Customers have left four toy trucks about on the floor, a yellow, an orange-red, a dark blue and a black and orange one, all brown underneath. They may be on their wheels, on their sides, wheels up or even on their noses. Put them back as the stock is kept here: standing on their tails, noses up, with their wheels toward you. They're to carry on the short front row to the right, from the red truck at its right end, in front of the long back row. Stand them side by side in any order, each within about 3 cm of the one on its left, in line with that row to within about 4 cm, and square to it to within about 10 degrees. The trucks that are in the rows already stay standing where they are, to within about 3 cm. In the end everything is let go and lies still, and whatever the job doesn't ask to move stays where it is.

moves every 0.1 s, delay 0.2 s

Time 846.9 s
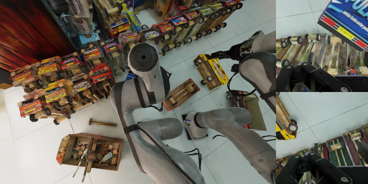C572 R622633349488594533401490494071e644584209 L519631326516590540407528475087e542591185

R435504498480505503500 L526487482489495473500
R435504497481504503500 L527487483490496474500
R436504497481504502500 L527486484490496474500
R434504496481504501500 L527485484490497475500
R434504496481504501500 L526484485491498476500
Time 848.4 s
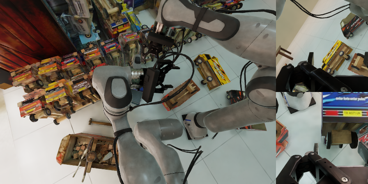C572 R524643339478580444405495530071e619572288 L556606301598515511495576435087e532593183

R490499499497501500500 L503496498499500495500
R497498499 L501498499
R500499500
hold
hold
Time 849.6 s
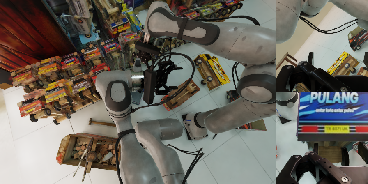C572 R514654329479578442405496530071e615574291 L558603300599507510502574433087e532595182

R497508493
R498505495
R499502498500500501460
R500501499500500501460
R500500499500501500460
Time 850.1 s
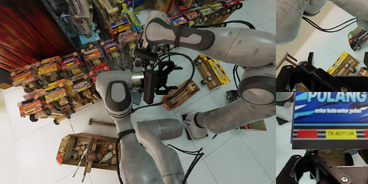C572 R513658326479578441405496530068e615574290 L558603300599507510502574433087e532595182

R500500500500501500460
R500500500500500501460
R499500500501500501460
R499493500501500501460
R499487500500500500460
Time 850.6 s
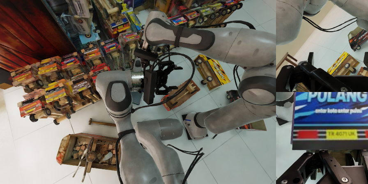C572 R513658326479578441405496530043e615574289 L558603300599507510502574433087e532595182

R500473499
R500464499
R500460500
R501462499
R501479499
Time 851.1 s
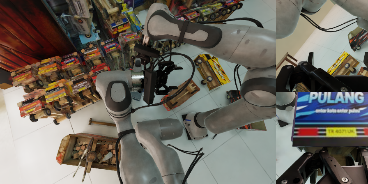C572 R513646326478579442405495530043e616573288 L558603300599507510502574433087e532595182

R501492500
hold
hold
R499496500
R500497500
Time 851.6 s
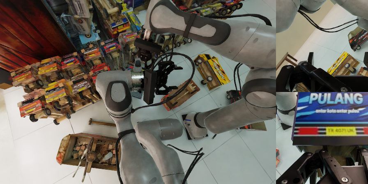C572 R513642326479578442405496530043e616572287 L558603300599507510502574433087e532595182

R500498499
hold
hold
hold
R511500504503495500490 L496499497500501500484
R522500507505490500490 L492499494500501500484
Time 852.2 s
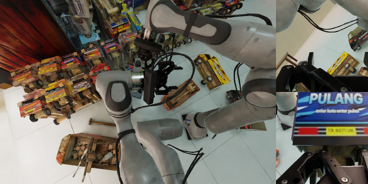C572 R513641326478578441405496530043e616572287 L558603300599507510502574433087e532595182

R539499511508483499490 L485498490499501499487
R547497512510479499490 L481498488
R553494510513475498490 L478498488499501498500
R555490507514472498490 L477498490499500498500
R553485501515471497490 L478498495499500497500
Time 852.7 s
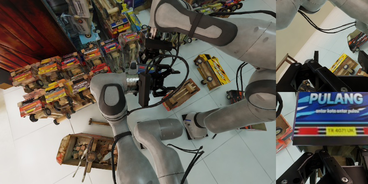C572 R531640331496586449400494497043e619570282 L551602295599505509503574432071e531595182

R549482498515471497490 L480498498499500497500
R543478493514471496490 L482498502498500497500
R540475489514471495490 L483499505498499497500
R535470486514471496490 L485498508498498497500
R533467484514470496490 L487498510498498496500
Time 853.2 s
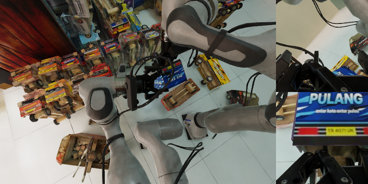C572 R555629329522595478416507446043e627566263 L542600295599500511508572431071e529593183

R530463480514470495490 L489498514498498496500
R526462479514471495490 L490499516498498496500
R522461478514471496490 L491498517498498497500
R520460478515471496490 L492498517498498497500
R517459479516471497490 L494498516498498497500
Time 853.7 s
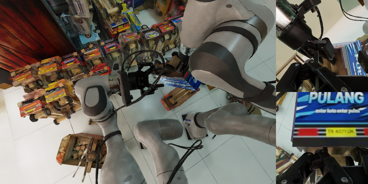C572 R568609317530594515456528414043e641569238 L537599301599493516516568429071e525590187

R514459479516471498490 L495499515498499497500
R512461482516471501490 L496499512
R510462484516471502490 L495499510499500499500
R507468489515475503490 L496499507
R505474492513480503490 L497500503499501499500
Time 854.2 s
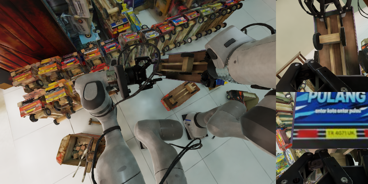C572 R574588305512584552503552415043e660579221 L535598307598490518520566427071e522587191

R501483498510486502490
R501488501508490502490 L498500500
R501494502504495501490 L498500501
R500497503
R500499504
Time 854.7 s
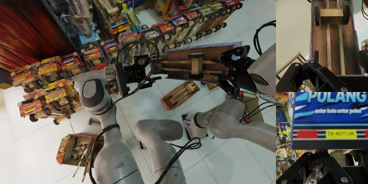C572 R575580301495576565519564426043e674587218 L534598308598490517520565427071e521586192

R499498503
R499497503
R499497503
R500498502
hold
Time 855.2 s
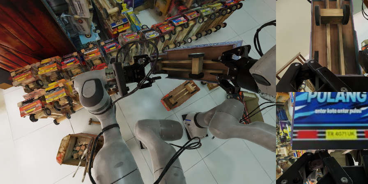C572 R575579302495576565520564426043e675587218 L534598308598489517520565426071e520586193

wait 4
L514503505501504497500
L529506510501507493500
L538508516501508490500
L535507516501507490500
L531499508501503495500
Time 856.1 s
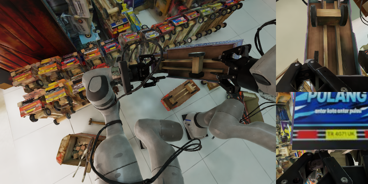C572 R575579302495576565520565427043e675587218 L544600311598482508518564425071e517585195

L532494505
L525491501
L519494499
L511498501
L508498502
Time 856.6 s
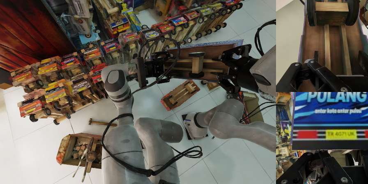C572 R576579302495576565520565427043e675587218 L557599313597478505519564426071e515584198

L504498501500500499460
L503498500500500499460
L502499500500500500460
L500499501500499500460
L500499500500499500460
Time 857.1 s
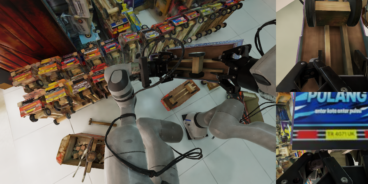C572 R576579302495576565520565427043e675587218 L560598313597477504518564425049e515584197

L501500500500500500460
L501500500499500500460
L501500500500500500460
hold
hold
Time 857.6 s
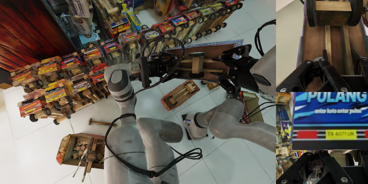C572 R576579302495575565520565427043e675588218 L559598314597477505519564425043e515584197

hold
R499500500500500500532
R499500500500500500532
R499500500500500500532
R501502499500500499524
R501492490500500499516 L498497500
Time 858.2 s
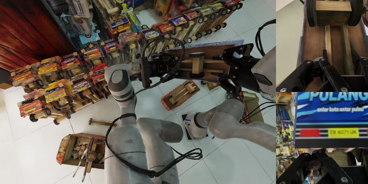C572 R575579302495575566519566427059e675587217 L560599314597477505519564426043e515584197

R502480481500500500507 L499498500
R503467470
R503464467
R501479480 L508501508502497500490
R500494494 L516502516504494501490
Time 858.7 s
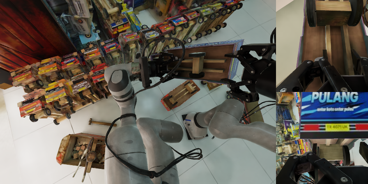C572 R576567292494574567519566428075e673587217 L560598314597477505519564426043e515584197

R499504503 L530507530508488503490
R499502501 L537509537512485504490
L541518544515481507490
L541524547517478511490
L532533545517477515490
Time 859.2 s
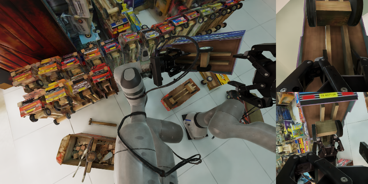C572 R576566291495575566519566427075e671586217 L574602328596481522528578444043e517583198

L524537539517478517490
L511542530516480519490
L504544525514481521490
L494547517513483524490
L486548514512483526490
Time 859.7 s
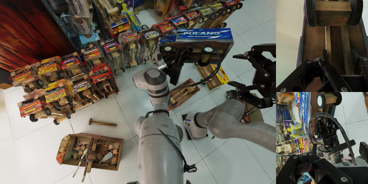C572 R576566291495575566520565427075e671586217 L583623347584499554514597479043e522579201

L477550507510485527490
L473549503509486528490
L466549498507488529490
L462548495505488530490
L462541493503490527490
